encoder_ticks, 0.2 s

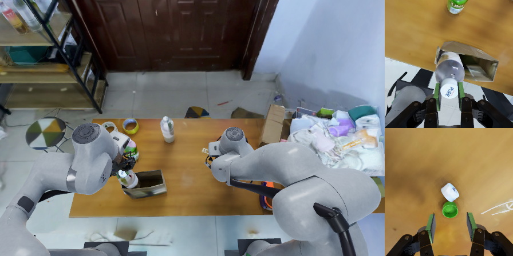R joints 9 11 9 -146 -6 157 -111, 430 -204 49, 0 0 -100, 71 71 0, 56. L joints -2 -41 -16 -154 -11 113 -30, 313 236 286, 0 1 -100, 35 -93 -1, 30. Camera 64 -24 1108, 48 -2 -88, -2 -100 2
2146,2173,2154,384,1985,3839,782,56,2027,1584,1861,300,1919,3335,1705,30

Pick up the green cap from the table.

2146,2173,2154,384,1985,3839,782,56,2021,1611,1855,271,1909,3380,1715,20
